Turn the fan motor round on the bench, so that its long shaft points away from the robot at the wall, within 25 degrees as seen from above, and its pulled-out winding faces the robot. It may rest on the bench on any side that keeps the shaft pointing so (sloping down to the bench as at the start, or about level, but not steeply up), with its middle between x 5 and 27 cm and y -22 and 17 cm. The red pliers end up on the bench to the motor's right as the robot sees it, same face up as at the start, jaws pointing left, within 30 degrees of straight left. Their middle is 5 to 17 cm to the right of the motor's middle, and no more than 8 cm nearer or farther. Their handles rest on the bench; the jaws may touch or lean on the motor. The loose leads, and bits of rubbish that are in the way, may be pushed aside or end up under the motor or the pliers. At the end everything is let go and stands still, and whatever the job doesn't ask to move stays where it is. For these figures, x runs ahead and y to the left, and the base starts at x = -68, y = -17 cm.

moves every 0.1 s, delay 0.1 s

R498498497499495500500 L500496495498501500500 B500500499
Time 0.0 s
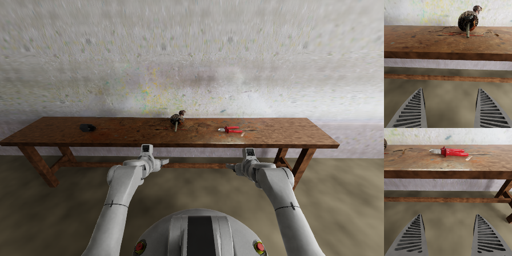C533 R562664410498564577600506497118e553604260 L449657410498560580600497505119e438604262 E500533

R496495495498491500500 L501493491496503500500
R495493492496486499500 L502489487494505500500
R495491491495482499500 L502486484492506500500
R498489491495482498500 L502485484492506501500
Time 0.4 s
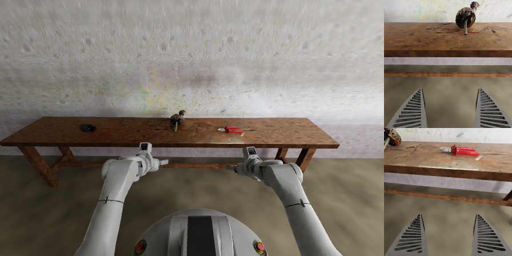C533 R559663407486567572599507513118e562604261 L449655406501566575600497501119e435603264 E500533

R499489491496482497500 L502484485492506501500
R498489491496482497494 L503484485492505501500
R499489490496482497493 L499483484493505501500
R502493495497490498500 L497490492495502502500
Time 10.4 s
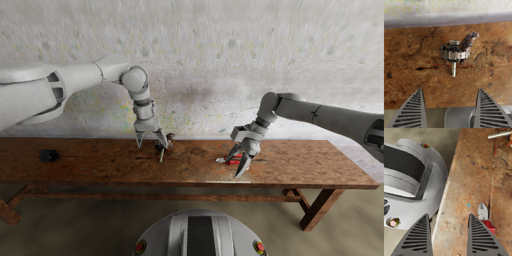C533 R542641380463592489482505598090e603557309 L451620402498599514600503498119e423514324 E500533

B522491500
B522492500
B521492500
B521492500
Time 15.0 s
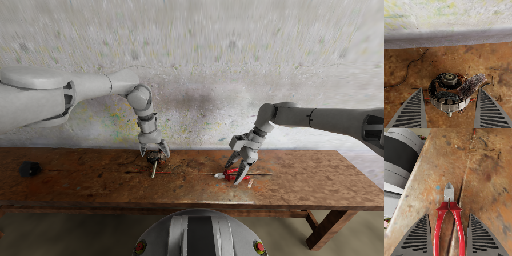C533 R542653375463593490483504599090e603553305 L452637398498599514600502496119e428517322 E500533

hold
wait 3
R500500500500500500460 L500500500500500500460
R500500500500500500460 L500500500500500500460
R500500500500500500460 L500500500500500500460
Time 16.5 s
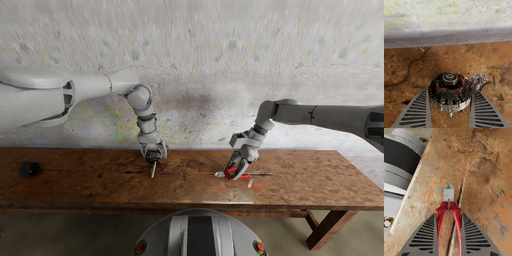C533 R541649374463593490483504598055e604552305 L451637398497599514600503496095e428517322 E500533

R501493502e502492501 L502492502
R500497501e501493501 L502494501
R500496503 L502494501
R499497502 L502494502
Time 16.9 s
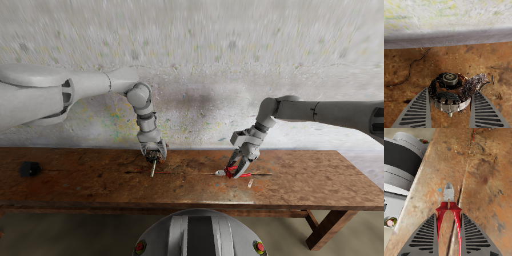C533 R542647374464593490483504599055e605549305 L451635398497599514600503496095e428516322 E500533

L502494502
L502496501
L502497501
L501498501
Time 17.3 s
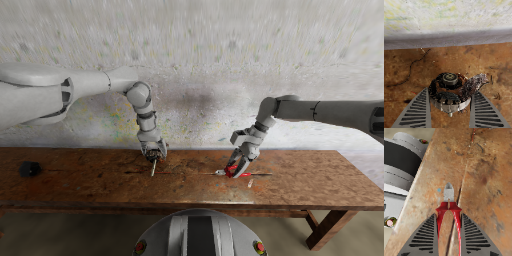C533 R542647375463593490483504599055e605549305 L451634398498599514600503496095e428516322 E500533

hold
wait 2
R496500500 L501500498500505500490
R492500500 L502500496500510500490
R488500501500501500490 L501500492500515500490
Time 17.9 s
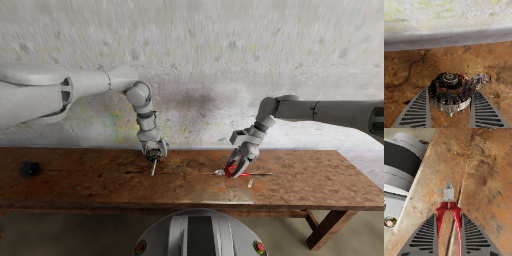C533 R541647375463592490483504598055e605549305 L452634398499599514600503491095e428515322 E500533

R487500501 L501500490500519500490
R486500501500502500490 L501500489499520500490e496489497
R486500501e496492505 L502500489499520500490e498486497
R487500501e496491506 L502497492500520500490
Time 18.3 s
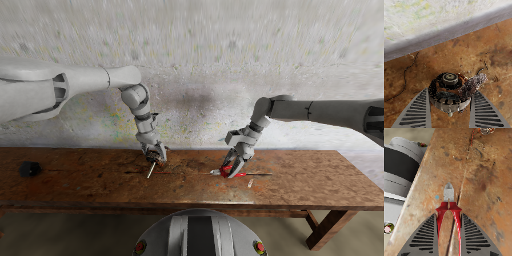C533 R535647374463592490484504599055e603549307 L452635394502599513594503465095e425513320 E500533

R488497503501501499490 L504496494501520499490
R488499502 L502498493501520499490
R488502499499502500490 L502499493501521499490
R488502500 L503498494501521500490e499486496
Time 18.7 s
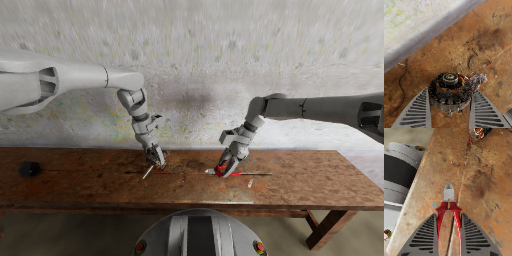C533 R529646375463592491485503599055e601547309 L453635390506599512579502439095e423508319 E500533

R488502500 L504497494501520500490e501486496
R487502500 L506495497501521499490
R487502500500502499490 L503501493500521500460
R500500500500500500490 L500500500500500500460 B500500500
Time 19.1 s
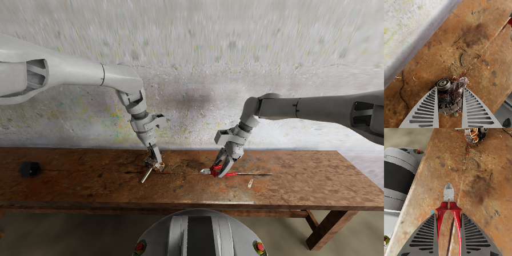C532 R525644376462592491486504599055e600545311 L456630390510599512564503423048e424502318 E500533

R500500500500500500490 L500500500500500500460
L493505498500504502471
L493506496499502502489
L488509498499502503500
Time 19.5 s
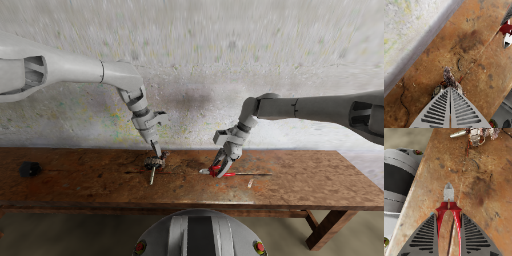C532 R525644376462592491486504599055e600545311 L460627391513598513563502422000e424501317 E500533

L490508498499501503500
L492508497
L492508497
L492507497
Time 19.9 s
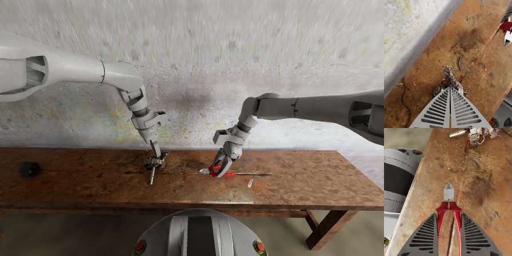C532 R525644376462592492487504599055e600545311 L459627392512598513562502422000e424501317 E500533

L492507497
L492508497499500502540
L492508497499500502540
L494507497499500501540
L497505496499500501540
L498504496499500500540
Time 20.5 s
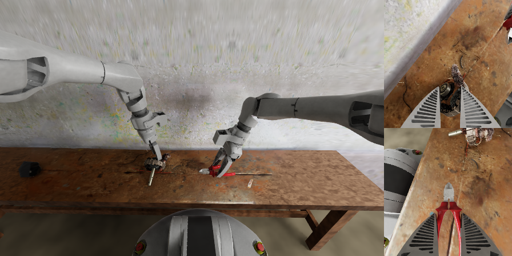C532 R525644376462592492487504599055e600545311 L457628392511599513562503422053e424501318 E500533

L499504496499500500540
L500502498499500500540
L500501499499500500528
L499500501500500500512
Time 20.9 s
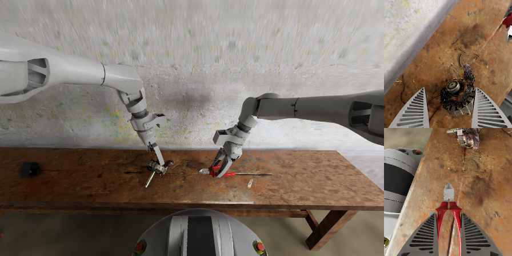C532 R525644376462592492487504599055e600545311 L457629391511599511562502422112e424501318 E500533

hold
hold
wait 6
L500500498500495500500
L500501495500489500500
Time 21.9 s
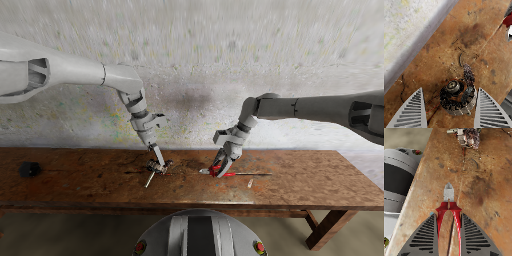C532 R525644376463592492487504599055e600545311 L456629391510599512563503423119e424502318 E500533

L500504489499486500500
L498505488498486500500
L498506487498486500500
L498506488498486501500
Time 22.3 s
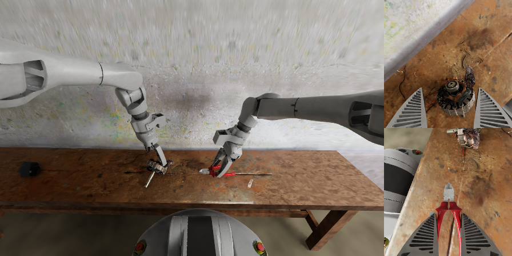C532 R525644376463592492487504599055e600545311 L457629389508599515577503436119e421503317 E500533

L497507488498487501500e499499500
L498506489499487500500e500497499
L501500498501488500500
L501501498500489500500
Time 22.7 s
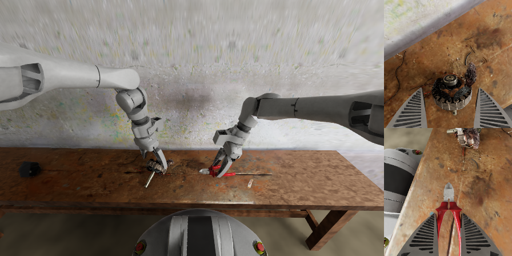C532 R525644376463592492487504599055e600545311 L455632385504599514588503452119e420504317 E500533

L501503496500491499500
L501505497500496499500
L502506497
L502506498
